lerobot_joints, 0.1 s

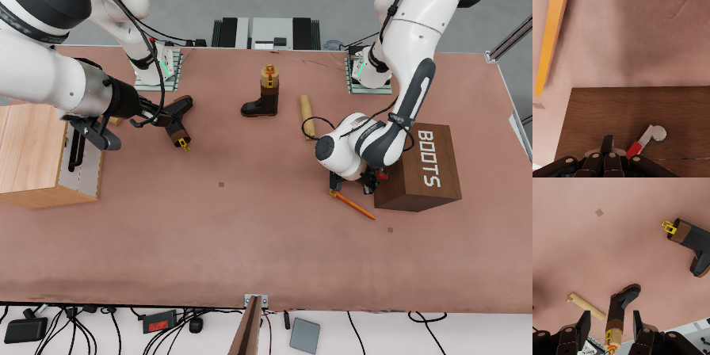R joints 3 11 18 -87 21 86 56, 490 -234 416, -33 32 -89, -60 -80 -6, 49. L joints -26 32 1 -106 45 111 43, 568 433 115, 5 71 -71, -100 8 2, 0. Camera 836 32 936, -32 -1 -95, -2 100 0
{"right_j1.pos": 3.0, "right_j2.pos": 11.1, "right_j3.pos": 18.3, "right_j4.pos": -87.5, "right_j5.pos": 21.0, "right_j6.pos": 86.2, "right_j7.pos": 56.0, "right_grip.pos": 55, "left_j1.pos": -25.9, "left_j2.pos": 31.8, "left_j3.pos": 0.8, "left_j4.pos": -106.3, "left_j5.pos": 44.5, "left_j6.pos": 110.7, "left_j7.pos": 42.7, "left_grip.pos": 1}

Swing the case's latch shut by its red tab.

{"right_j1.pos": 3.0, "right_j2.pos": 11.1, "right_j3.pos": 18.3, "right_j4.pos": -87.5, "right_j5.pos": 21.0, "right_j6.pos": 86.2, "right_j7.pos": 56.0, "right_grip.pos": 57, "left_j1.pos": -25.0, "left_j2.pos": 30.3, "left_j3.pos": 1.3, "left_j4.pos": -108.4, "left_j5.pos": 45.5, "left_j6.pos": 112.6, "left_j7.pos": 42.8, "left_grip.pos": 0}
